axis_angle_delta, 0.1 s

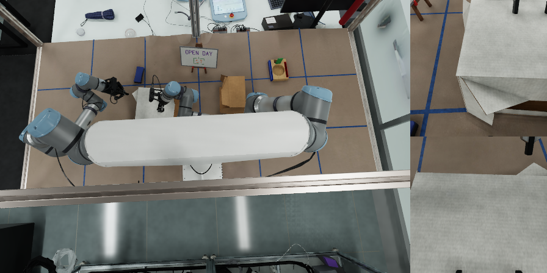R 380 262 155, 4 44 -90, 100 -8 0, 61. L 482 484 128, -1 -60 -80, -100 5 -3, 0. Camera -189 -24 1645, 22 0 -98, -6 -100 -1

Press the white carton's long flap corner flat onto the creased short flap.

right position: -0.1 -0.1 -0.2; rotation: -0.95 0.25 0.17 0.2; gripper: 6.0
left position: -1.1 -3.6 2.9; rotation: 0.62 0.57 -0.54 3.4; gripper: 0.0
